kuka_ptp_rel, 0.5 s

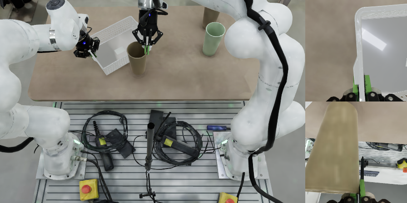R joints 18 25 24 -88 21 80 39, 336 17 180, -69 7 -72, 2 -99 -11, 7. L joints -4 -20 -12 -155 -17 142 -38, 397 281 67, 8 -12 -99, 57 -81 15, 11. Camera -292 -29 997, 43 2 -90, 1 -100 -2

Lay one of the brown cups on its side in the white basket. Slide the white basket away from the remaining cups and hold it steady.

R: PTP_REL {A1 4.38, A2 -2.97, A3 3.09, A4 10.15, A5 -8.83, A6 6.49, A7 -12.95}
R: GRIP(0.0)
L: PTP_REL {A1 2.75, A2 3.47, A3 8.53, A4 3.50, A5 2.35, A6 -2.52, A7 18.45}
L: GRIP(0.2)
